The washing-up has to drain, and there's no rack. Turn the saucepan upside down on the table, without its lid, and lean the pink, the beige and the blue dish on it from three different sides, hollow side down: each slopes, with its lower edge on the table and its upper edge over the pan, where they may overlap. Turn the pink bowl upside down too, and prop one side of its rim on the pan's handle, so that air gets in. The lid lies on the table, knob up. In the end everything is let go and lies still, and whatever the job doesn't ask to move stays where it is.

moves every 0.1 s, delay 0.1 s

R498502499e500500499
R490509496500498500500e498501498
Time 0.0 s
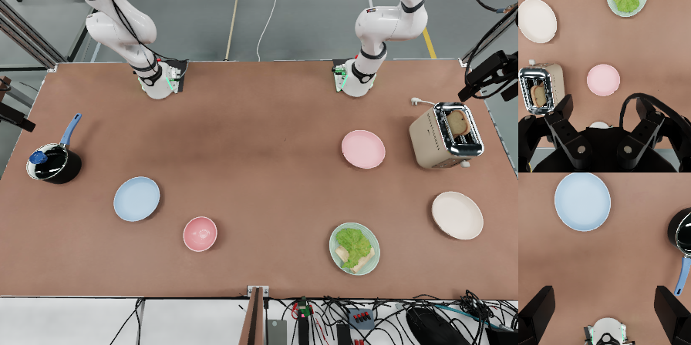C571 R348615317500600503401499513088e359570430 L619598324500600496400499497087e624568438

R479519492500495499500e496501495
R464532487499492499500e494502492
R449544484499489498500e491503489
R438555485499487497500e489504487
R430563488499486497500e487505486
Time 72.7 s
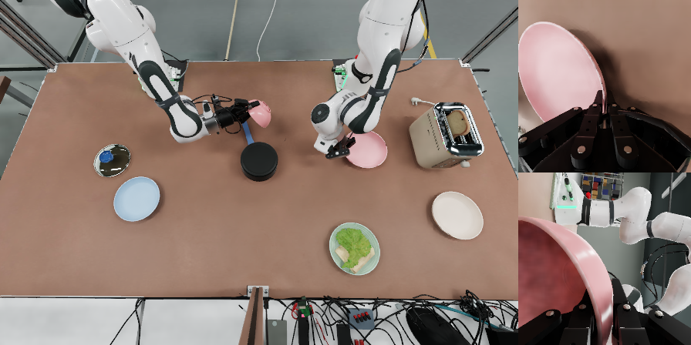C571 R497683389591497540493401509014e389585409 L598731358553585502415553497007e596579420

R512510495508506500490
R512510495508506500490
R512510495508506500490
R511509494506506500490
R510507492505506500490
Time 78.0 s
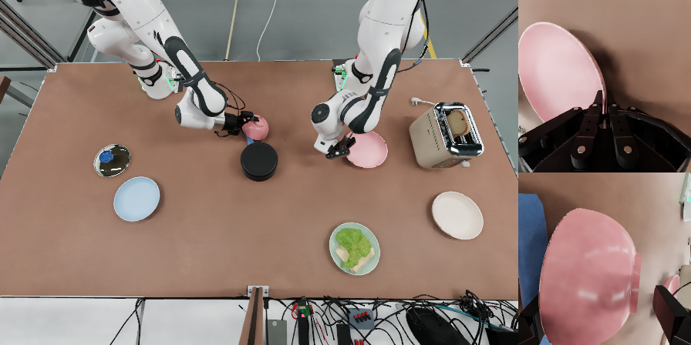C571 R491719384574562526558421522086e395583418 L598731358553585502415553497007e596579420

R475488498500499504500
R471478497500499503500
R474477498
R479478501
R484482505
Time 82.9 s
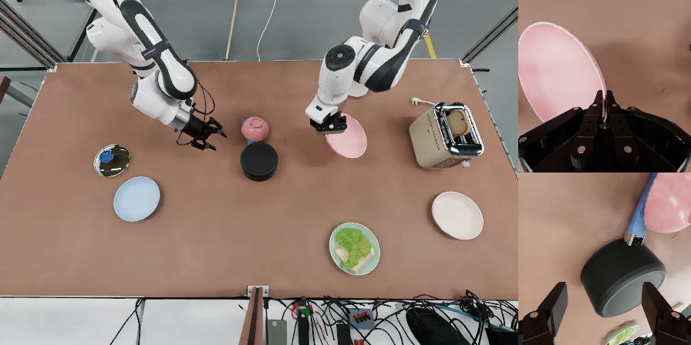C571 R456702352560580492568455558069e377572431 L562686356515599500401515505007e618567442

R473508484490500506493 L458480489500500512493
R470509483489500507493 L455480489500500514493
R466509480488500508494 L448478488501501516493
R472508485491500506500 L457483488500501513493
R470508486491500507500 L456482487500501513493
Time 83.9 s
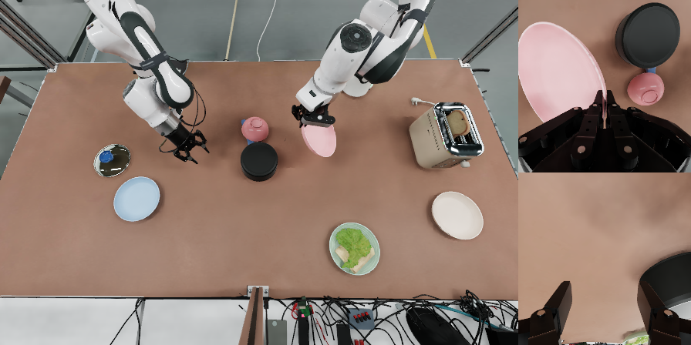C571 R437708337543586472570487570062e379573428 L536671355484599502402483509007e618567443

R458509487490499512494 L445486481500500517493
R454510487491498514500 L441487480501500518493
R452510487491497515500 L439488478501499519493
R454510489492497515500 L441491477501499518493
R452510491492496516493 L441493475501499518493
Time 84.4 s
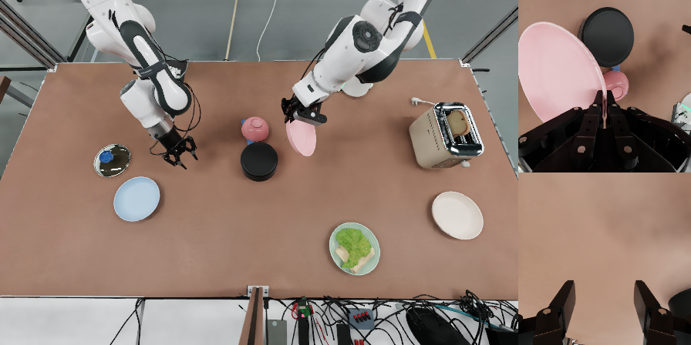C571 R423711331531588463568507573056e380574425 L521664355462592505408462510007e616568442

R450510492493496517493 L440493474501499518493
R454508493494496515494 L444495474500498517493
R453508494494496516500 L443495473500498517493
R450507494494495517500 L442496473501497519493
R455506493495495515500 L448497474501497517493
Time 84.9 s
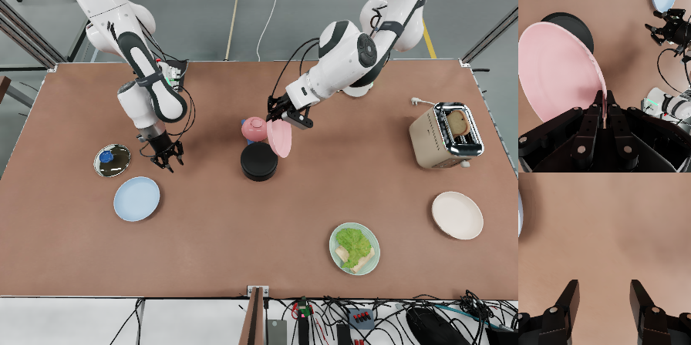C571 R407714328516589457559526576049e381576422 L504658353442581508420441510007e611569439

R454506493495495516493 L448499472501497517493
R456505495497494516493 L447500471501496518493
R467504497495496513494 L458503472501496513493
R474503500496496511500e539510510 L465507472501496510493
R471502499495494513500e543511513 L463508471501495513493
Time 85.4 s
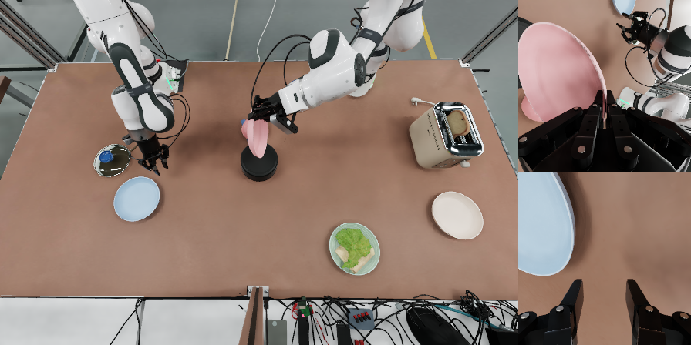C571 R390716326503589455547539580042e384578420 L489655351426567510434425509007e605571434

R464501497495491515500 L455507470502495518493
R465500495495492515500 L458509472502495516493
R460501495496491515494 L455516471502495516493
R457502497497490516494 L453519471503495518493
R462502499498491514494 L457519472502495516493
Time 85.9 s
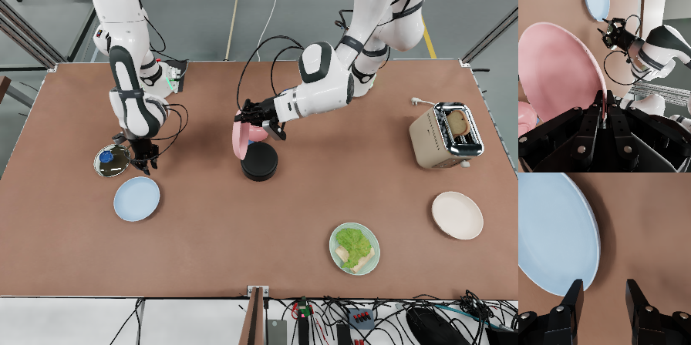C571 R378717325494587450529549582039e396581423 L477654348414550509450413507007e599574429

R474502503498495509500 L457527473503495517493
R487502505499498505500 L458531473503494518493
R495500506 L461531474503494517493
R498499506 L467535474503494514493
R498498505 L472533475503495511493
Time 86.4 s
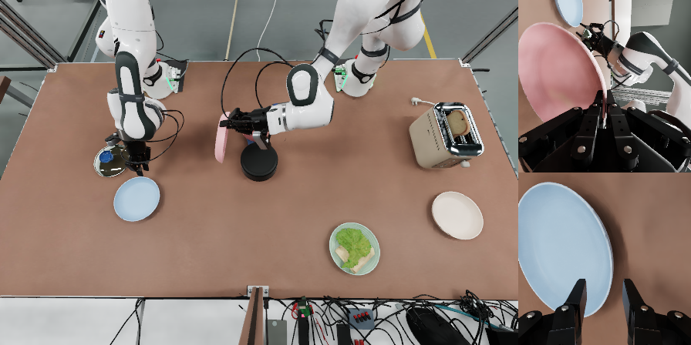C571 R370718324488585449518552583036e403585424 L464659346405530507470405504007e592580422

R498497505 L477530476503495510493
R498498505 L480528477502495508493
R499499504 L483526478502495507493
R500500503 L485524479502495506493
R501501502 L487522479503495505493
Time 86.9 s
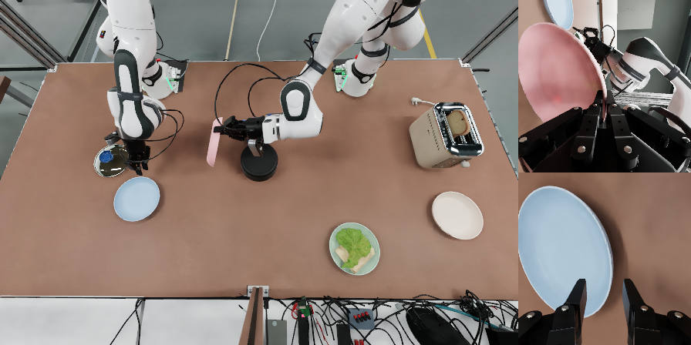C571 R370717325487585448519553583036e404585425 L458665345402520506481402503007e587586417

L488522480503495504493
L489522480503496504493
L489523480502496504493
L491521480502496504493
L492520481502496503493
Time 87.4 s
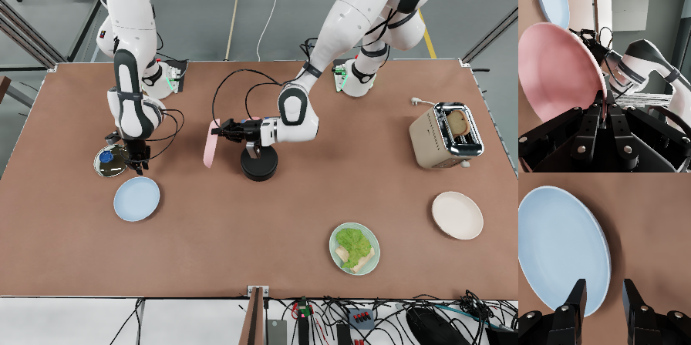C571 R370718325488585448519553583036e404585425 L456667344401515505485401503007e585588414

L494518481503496502493
L494516482503496501493
L495516482503496501493
L495516484502496501493
L497516488501497500493
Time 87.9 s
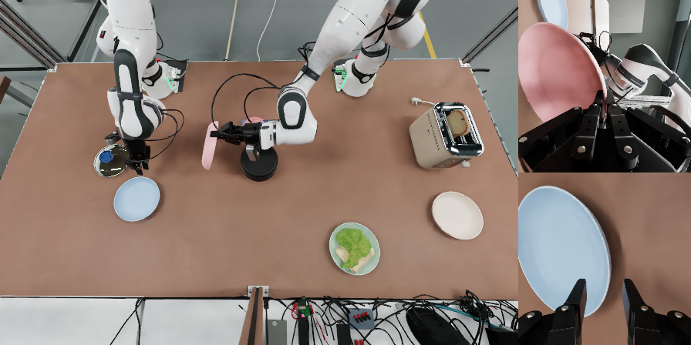C571 R370718325488585448519553583036e404585425 L455669342401513503487401501007e584590413

L497512494
L498506498
hold
L501497502
L502497502
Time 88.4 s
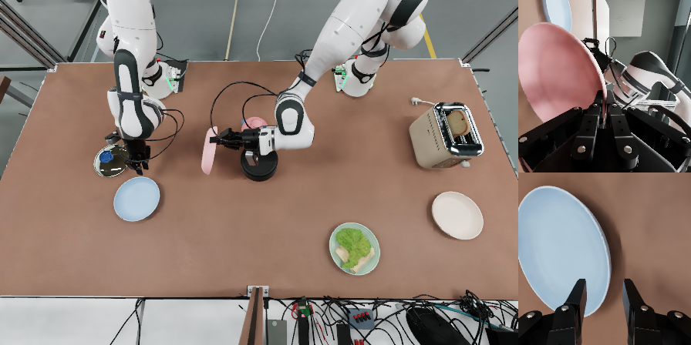C571 R370718325488585448519553583036e404585425 L453673339401513502487401500007e582594410

L503498502
L503498503
L503497503
L503497503
L503498503
L503499504
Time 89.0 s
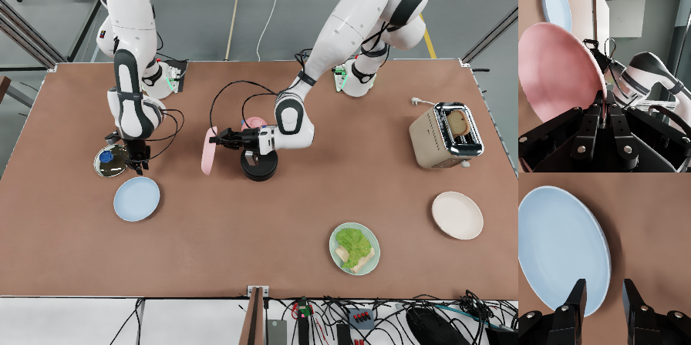C571 R370718325488585448519553583036e404585425 L453672339401513501487401501007e582593410

L503501504
L503502504
L502502503
L501501502
hold
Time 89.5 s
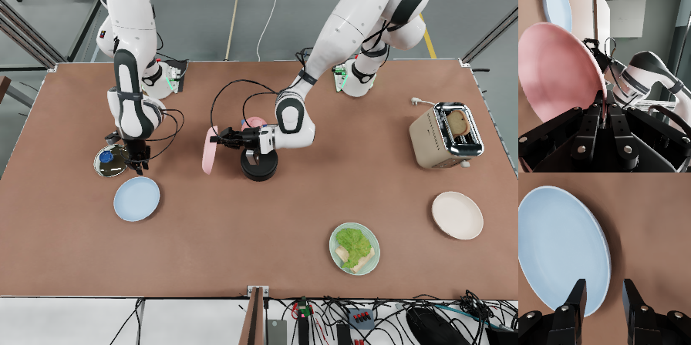C571 R370718325488585448519553583036e404585425 L454672339401513501487401500007e583593410

hold
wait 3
R499508495 L500515500500500501493
R498516490 L500530500
R496518489 L500533500501501502493
R493523486 L498536499
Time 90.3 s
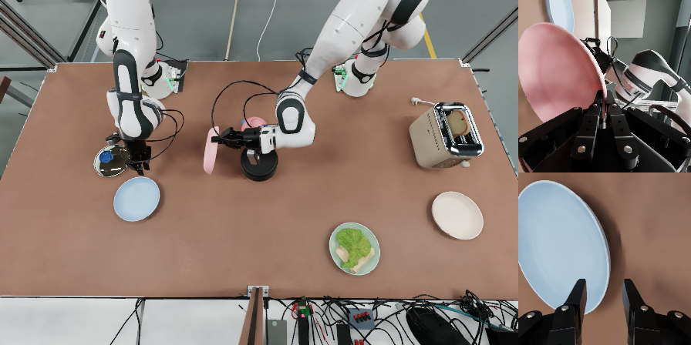C571 R371719324490585448519553583036e404585424 L455675340401514501486401501007e582593410

R491527483500501503500 L496535497501501503493
R491529483500501504500 L496530494500501503493
R490528484500502505500 L495525493500501503493
R490526487500502505500 L495518492500501503493
R491523489500502505500 L494513491501500503493
